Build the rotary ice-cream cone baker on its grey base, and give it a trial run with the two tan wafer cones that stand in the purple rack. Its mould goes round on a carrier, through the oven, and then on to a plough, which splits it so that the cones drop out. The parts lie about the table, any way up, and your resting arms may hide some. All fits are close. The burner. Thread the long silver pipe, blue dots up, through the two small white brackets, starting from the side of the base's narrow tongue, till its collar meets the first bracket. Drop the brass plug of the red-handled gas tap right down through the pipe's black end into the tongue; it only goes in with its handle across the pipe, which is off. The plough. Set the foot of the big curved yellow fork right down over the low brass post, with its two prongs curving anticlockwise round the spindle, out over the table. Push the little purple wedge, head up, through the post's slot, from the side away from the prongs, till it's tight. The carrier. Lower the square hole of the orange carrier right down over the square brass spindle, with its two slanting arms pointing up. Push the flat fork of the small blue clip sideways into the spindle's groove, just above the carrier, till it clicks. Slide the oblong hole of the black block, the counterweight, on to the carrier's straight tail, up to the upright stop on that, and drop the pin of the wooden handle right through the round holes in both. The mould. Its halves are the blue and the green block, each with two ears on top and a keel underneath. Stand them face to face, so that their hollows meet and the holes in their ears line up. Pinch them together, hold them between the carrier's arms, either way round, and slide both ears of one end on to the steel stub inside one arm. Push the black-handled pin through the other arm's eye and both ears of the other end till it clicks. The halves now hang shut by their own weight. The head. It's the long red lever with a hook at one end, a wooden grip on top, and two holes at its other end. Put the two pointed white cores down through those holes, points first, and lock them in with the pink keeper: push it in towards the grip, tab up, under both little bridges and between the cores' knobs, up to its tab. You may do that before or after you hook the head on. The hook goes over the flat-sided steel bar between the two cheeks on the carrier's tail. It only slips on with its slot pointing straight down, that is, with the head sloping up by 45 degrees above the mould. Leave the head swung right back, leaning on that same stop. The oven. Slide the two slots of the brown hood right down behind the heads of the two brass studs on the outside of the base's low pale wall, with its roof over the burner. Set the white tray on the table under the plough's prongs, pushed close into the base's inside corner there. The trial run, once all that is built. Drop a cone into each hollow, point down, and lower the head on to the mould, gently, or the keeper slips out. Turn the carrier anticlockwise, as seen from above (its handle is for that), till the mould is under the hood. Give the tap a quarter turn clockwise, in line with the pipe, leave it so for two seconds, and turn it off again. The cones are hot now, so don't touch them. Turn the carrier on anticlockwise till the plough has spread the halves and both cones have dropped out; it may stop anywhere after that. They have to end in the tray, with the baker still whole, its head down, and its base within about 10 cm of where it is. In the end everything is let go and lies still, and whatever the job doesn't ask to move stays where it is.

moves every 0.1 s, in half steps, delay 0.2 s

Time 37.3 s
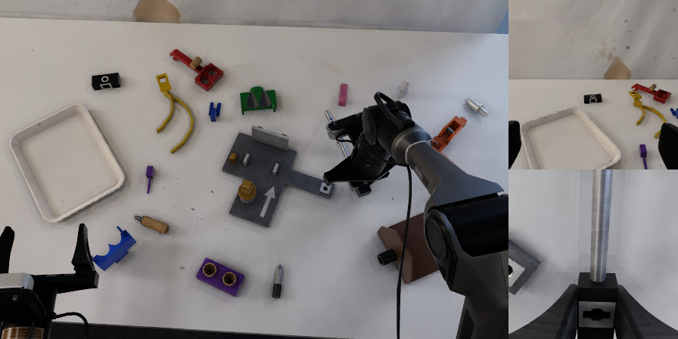C564 R547711345501600498594500533024 L419662305493511599600507507100

R502480504504516502490
R502480504504516502490
R502482504504516502490
R502482504504516502490
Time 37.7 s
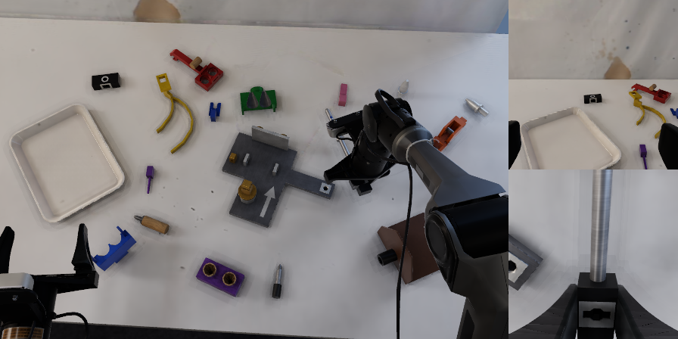C564 R547710345501600498594499533024 L419662305493511599600507507100

R502482504504516502490
R502482504504514502490
R502482504504514502490
R502486504502512502490
R502488502502512502490
R502488502502512502490
R502488504502512502490
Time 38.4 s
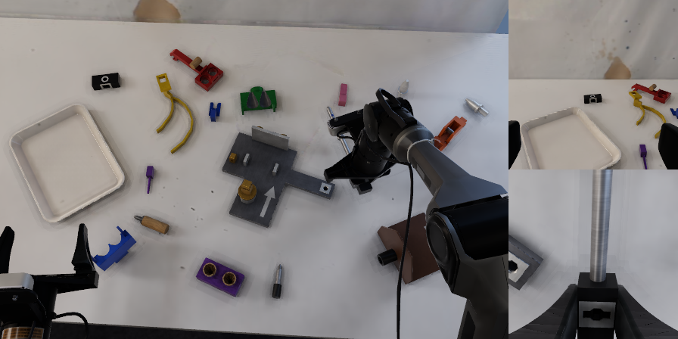C564 R547710345501600499595499532024 L419662305493511599600507507100

R502488504502512502490
R502488502502512502490
R502490504502512502490
R502488504502512502490
R502488504502512502490
R502490502502512502490
R502488504502512502490
R504490500502502502490
R506490496502494502490
R510492491502480502490
R511494485502472500490
R513496483502464500490
R513498485502462500490
